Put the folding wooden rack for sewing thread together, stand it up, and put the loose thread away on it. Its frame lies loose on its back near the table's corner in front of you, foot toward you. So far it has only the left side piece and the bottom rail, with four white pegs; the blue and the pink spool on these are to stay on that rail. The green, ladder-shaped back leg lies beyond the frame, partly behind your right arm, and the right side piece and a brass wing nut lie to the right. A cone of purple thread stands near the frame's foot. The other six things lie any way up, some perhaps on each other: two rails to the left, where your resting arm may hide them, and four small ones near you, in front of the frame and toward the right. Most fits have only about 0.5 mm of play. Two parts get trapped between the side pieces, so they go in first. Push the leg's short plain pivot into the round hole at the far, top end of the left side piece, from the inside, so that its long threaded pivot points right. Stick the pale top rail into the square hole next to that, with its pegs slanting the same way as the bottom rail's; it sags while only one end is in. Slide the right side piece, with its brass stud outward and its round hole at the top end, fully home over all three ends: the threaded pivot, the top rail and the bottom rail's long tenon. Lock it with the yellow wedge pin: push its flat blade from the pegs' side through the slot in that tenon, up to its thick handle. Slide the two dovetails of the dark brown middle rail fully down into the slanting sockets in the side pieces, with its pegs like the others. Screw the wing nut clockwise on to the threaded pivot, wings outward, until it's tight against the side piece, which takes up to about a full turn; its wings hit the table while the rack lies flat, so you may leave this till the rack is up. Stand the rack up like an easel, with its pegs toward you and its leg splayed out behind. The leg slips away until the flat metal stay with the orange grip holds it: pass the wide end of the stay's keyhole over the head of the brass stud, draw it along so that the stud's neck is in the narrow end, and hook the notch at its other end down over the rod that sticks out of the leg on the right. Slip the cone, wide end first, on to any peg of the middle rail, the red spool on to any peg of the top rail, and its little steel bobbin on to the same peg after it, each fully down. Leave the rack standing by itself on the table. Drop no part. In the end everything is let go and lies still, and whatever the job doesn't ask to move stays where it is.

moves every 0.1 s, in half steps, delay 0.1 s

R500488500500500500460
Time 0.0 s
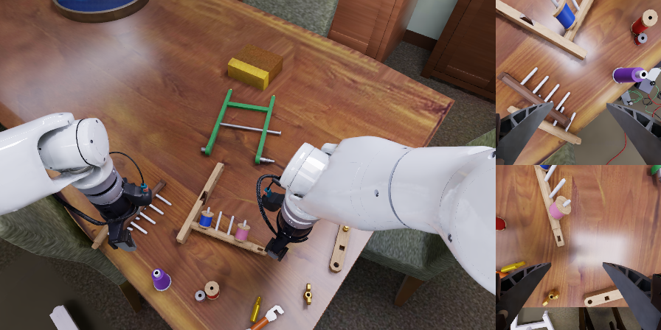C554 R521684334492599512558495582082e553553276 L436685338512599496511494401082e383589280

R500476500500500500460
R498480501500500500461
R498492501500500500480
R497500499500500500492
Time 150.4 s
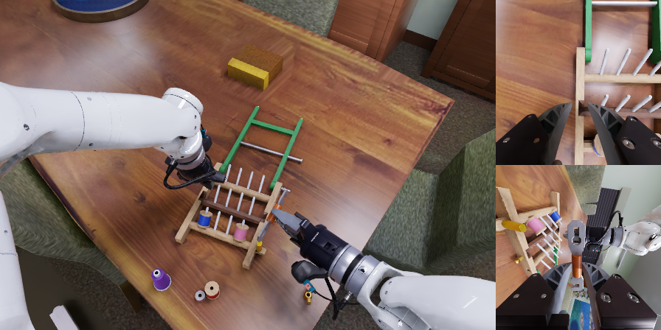C554 R513661339428514568475403493014e600586260 L471689371507598517593500464024e424570311

R509474546526488523490
R505486530515494514490
R502498512
hold
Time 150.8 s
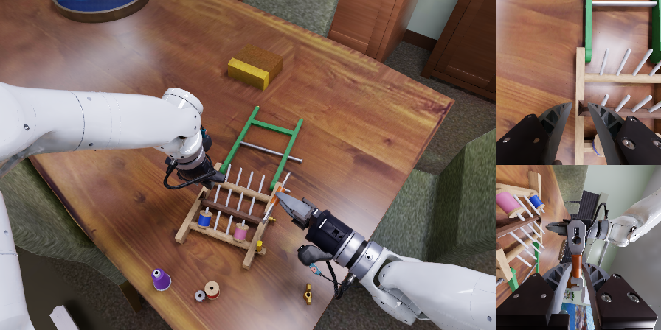C554 R515657346424496564487403479014e597595263 L471689371507598517593500464024e424570311

R499496503
R499496503
hold
hold
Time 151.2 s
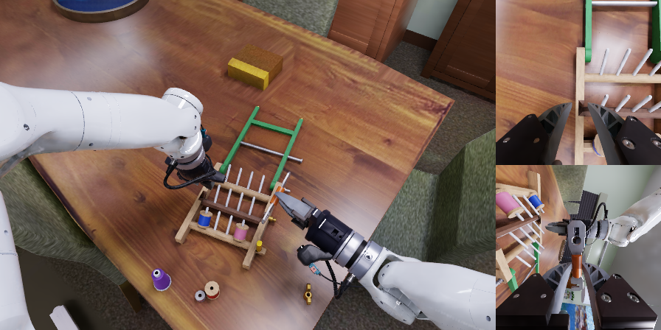C554 R514657346424495564488403478014e597596263 L471689371507598517593500464024e424571311

hold
L501520504e509512508
L503558510e523536518
L502572508e528542520
L500542500e516526512
L500510500
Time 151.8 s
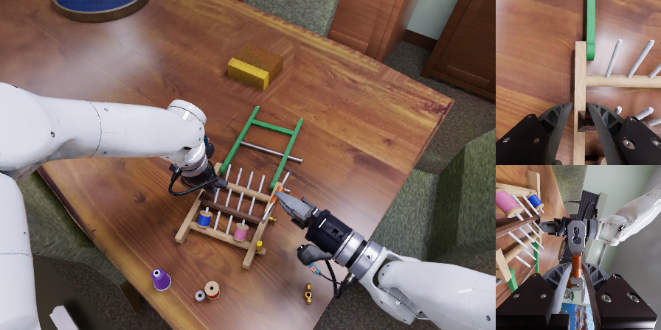C554 R514657346424495564488403478014e597596263 L472698373507598517593499464024e427575313

hold
hold
hold
L498500501500500500476
L498500501500500500476
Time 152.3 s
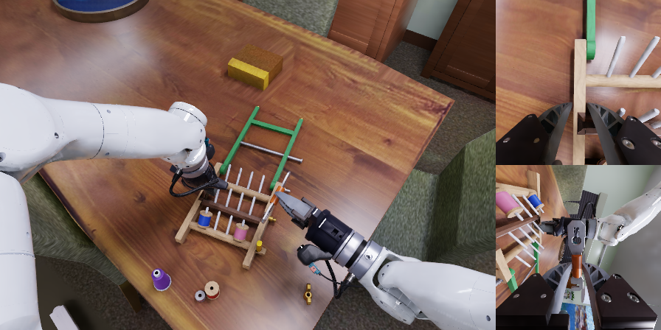C554 R514657346424495564488403478014e597596263 L472699373507598517593500464020e428576314

L498500501500500500485
L498500501500500500485
L498500501500500500485
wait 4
L502488514510504497490
L505478530518508492490
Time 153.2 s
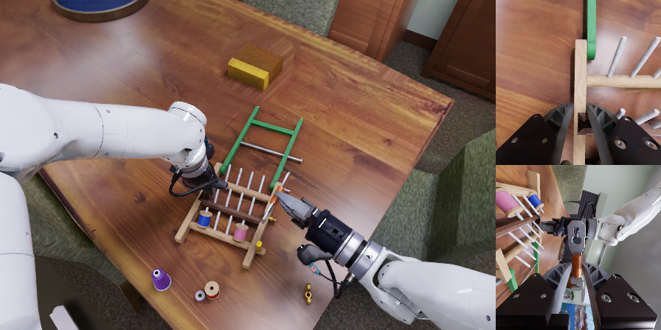C554 R514657346424495564488403478014e597596263 L472699373507598518593500463016e427576313

L505466536523508488490
L507460535527510487490
L505454530531510486490
L504454524530508484490
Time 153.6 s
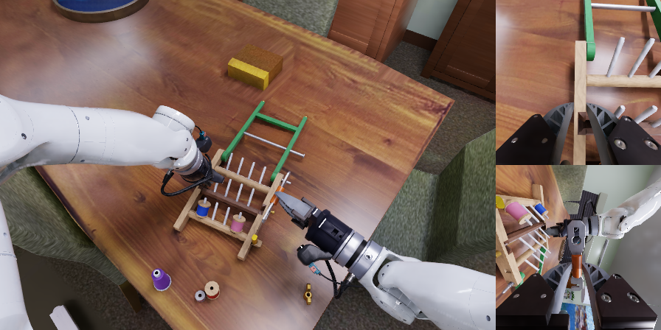C554 R514657346424495564488403478014e597596263 L472693380516592534590500456016e419574310

L501454516532508481490
L500452513534508481490
L496462501526504483490
L496472495519502487490
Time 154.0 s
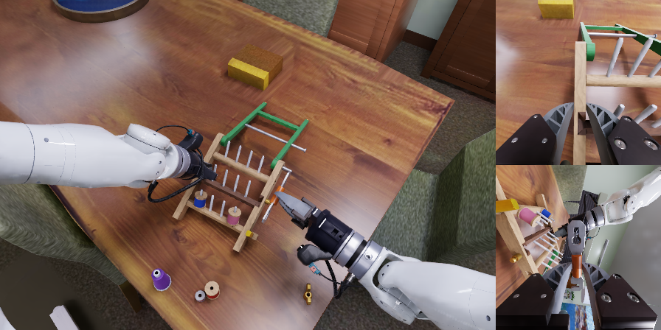C554 R514657346424495564488403478014e597596263 L472684384529580553587500451016e407574303

L497474497519502487490
L496472499519502487490
L492474496517500488490
L495474491520500489490
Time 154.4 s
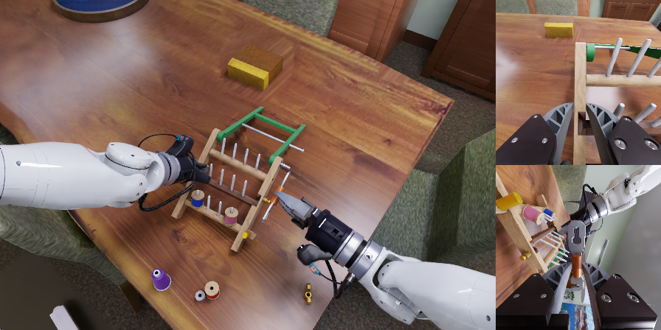C554 R514657346424495564488403478014e597596263 L471681383536571561586500450016e400576298

L494474489520500489490
L492474490519500487490
L492476488519500487490
L491476486517498488490
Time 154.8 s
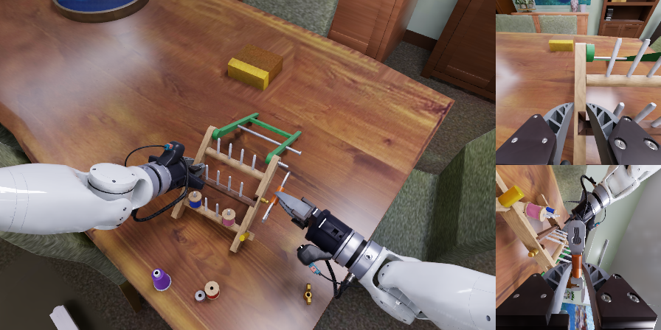C554 R514657346424495564488403478014e597596263 L469676381541559569586500449016e393579293

L491476484517498488490
L491476484519500487490
L490478482519500487490
L489480480519498487490
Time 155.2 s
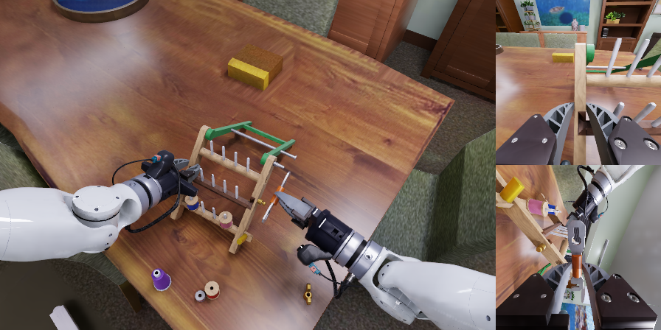C554 R514657346424495564488403478014e597596263 L467672378546546576586500448016e387584286

L489482480519498487490
L493486483515498489490
L493488483514498491490
L493488483514500491490
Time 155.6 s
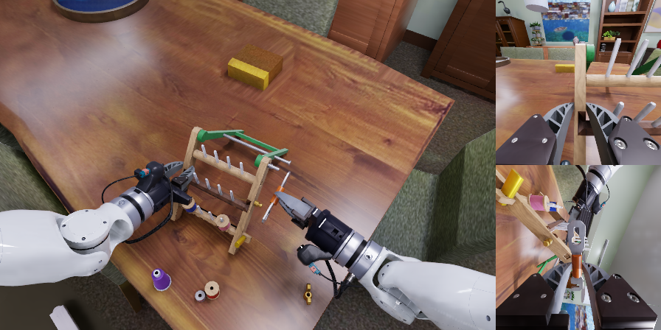C554 R514657346424495564488403478014e597596263 L465669374548531582586500449016e384588282

L493490483514500491490
L491490486512500492490
L494492489508500493490
L495492491508500493490
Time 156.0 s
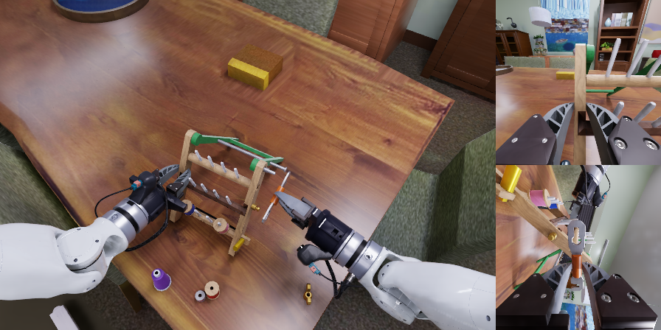C554 R514657346424495564488403478014e597596263 L463667371550521584586500449016e384589282

L495494491511500494490
L495494491509500495490
L496496493507500496490e500512500
L496496493507498496490
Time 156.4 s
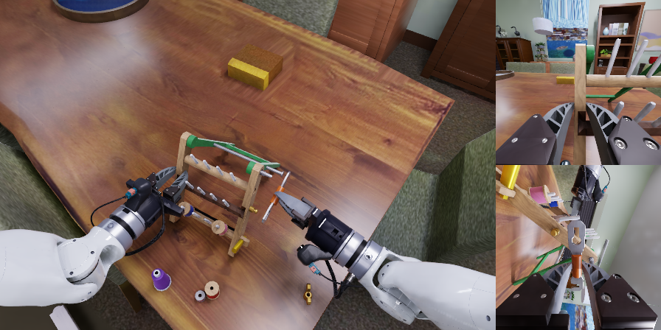C554 R514657346424495564488403478014e597596263 L462666368551513585586500449016e385590284

L496496493507498496490
L498496494505500496490
L499498496503500497490e496512493
L499498496503500497490e495514491
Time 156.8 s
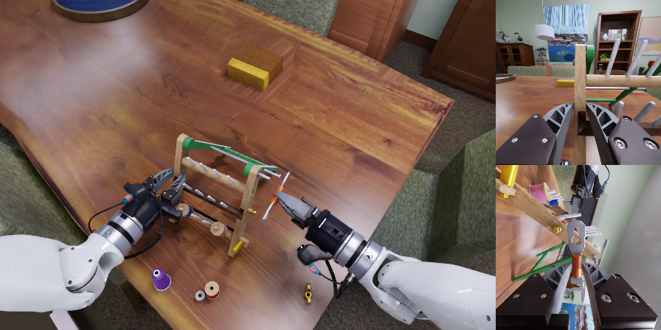C554 R514657346424495564488403478014e597596263 L461666367551509586586500449016e386592284

L498496494505500496490
L498498494
L499498496503500497490
L499498496505500496490
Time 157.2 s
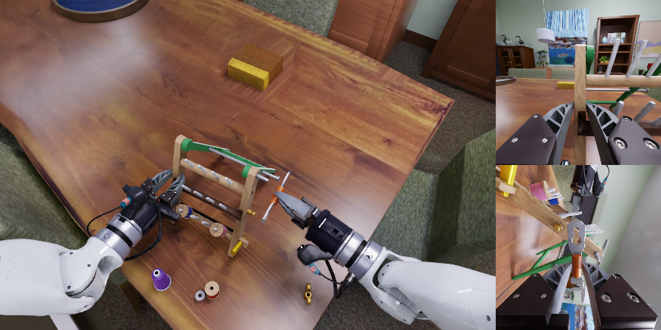C554 R514657346424495564488403478014e597596263 L460665366551505586586500449016e385594283

L499498496e499512496
L499498496503500497490e495512491
L496498495
L498498494503498497490
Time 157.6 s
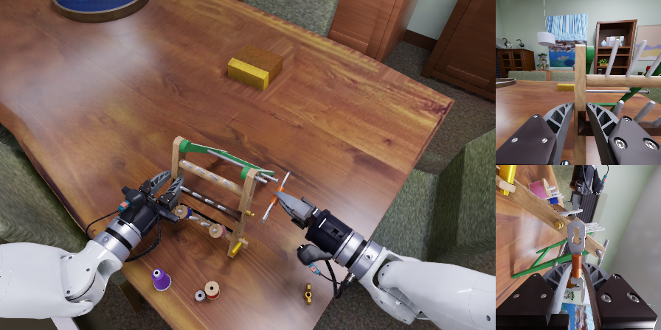C554 R514657346424495564488403478014e597596263 L460665365551502586586500449016e385595284

L498498494505498496490
L499498496
Le496510493
Le495508491
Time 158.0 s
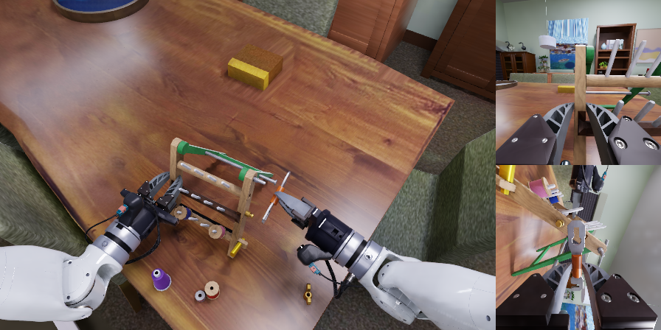C554 R514657346424495564488403478014e597596263 L459665364551499586586500449016e386596284

hold
hold
hold
L499498498503500497490
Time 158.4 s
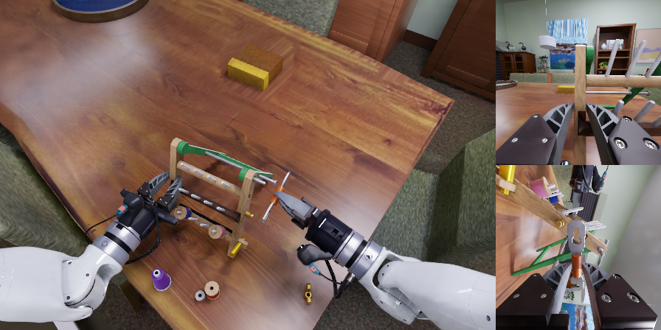C554 R514657346424495564488403478014e597596263 L459665364551499586586500449016e385597283

L499498496
L499498496504500499490
L498498494
hold
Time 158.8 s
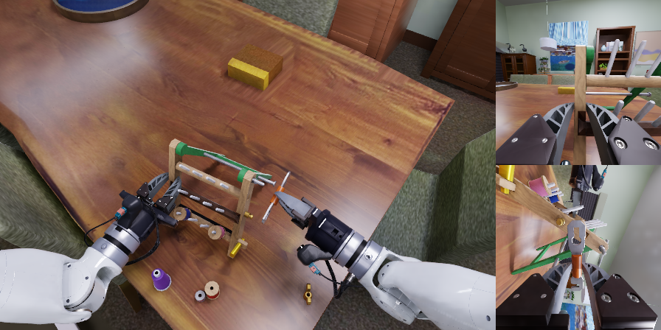C554 R514657346424495564488403478014e597596263 L459664363551497586586500449016e386598284

Le498508494
Le498508494
hold
hold
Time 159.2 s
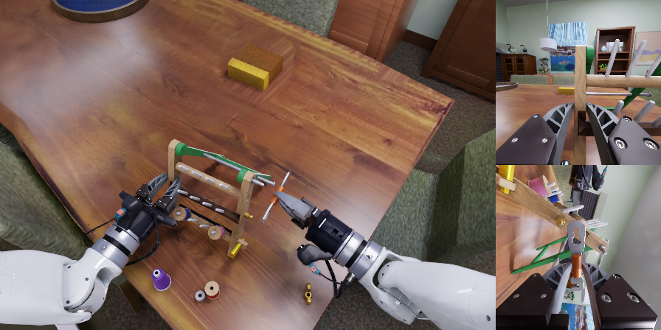C554 R514657346424495564488403478014e597596263 L458664363550496586586500450016e386598283

hold
hold
hold
R486518502500498500490e490518508
R459548503501494504490e471558520
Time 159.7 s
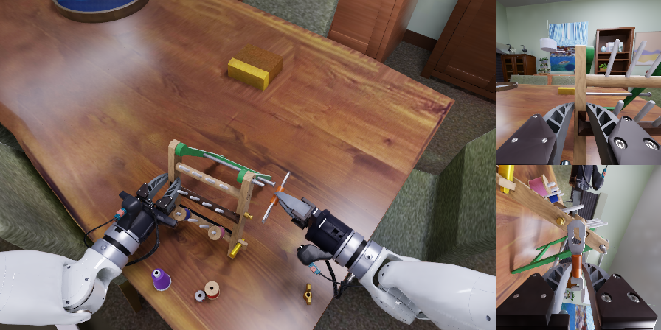C554 R514658347424495564488403478014e597597264 L459664363551496586586500449016e385598283

R449556500502492506490e465570522
R470536497e478542511
R494510500
hold
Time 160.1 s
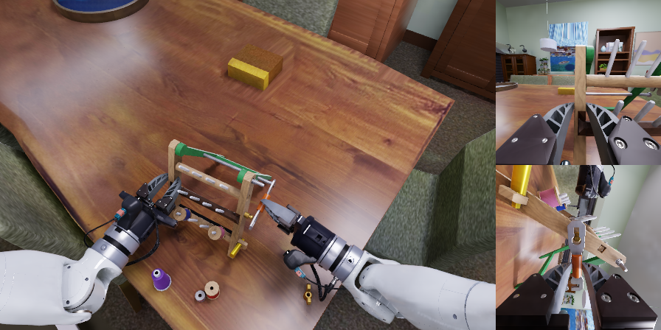C554 R508665347421493562491403477014e592605267 L459664363551496586586500449016e385598283

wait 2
R498500501
R497498499
R496500499
R494500502
R495500504
R495500504
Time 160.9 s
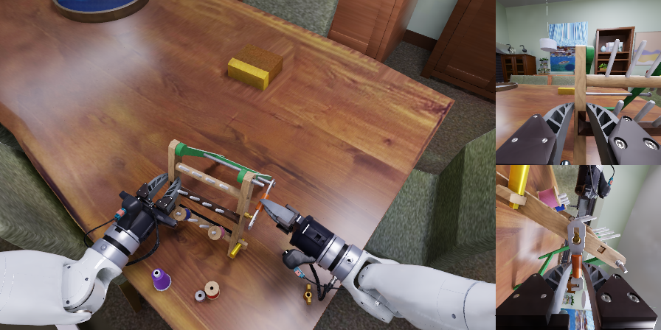C554 R507665347421493561491403477014e592605267 L459664363551496586586500449016e385598283

R496500506
R496500506
R495502504
R495502504
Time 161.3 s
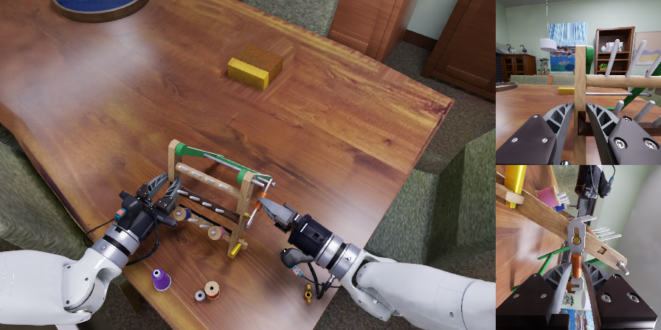C554 R506665347421493561491403477014e592605267 L459664363551496586586500449016e385598283

R495500504
R495500504
R495500504
R495500504
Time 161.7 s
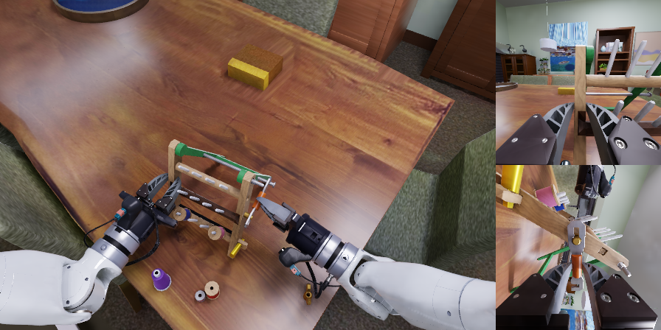C554 R505665348421493561491403477014e591606268 L459664363551496586586500449016e385598283

R497502503
hold
R500500500
hold
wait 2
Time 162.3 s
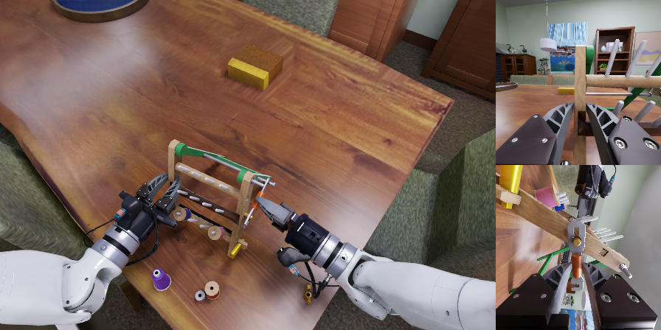C554 R504665348421493561491403477014e591606268 L459664363551496586586500449016e385598283

hold
R501500502
R503498503
R504498505
R504498507
R504498507
R504498507
R502498506
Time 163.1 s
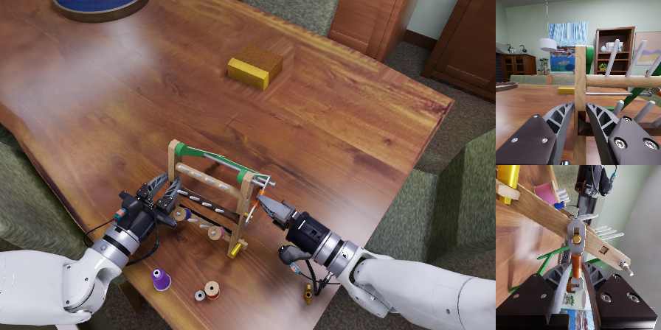C554 R505665349421493561491403477014e591606268 L459664363551496586586500449016e385598283

R502498506
R502498506
R504498505
R504498507
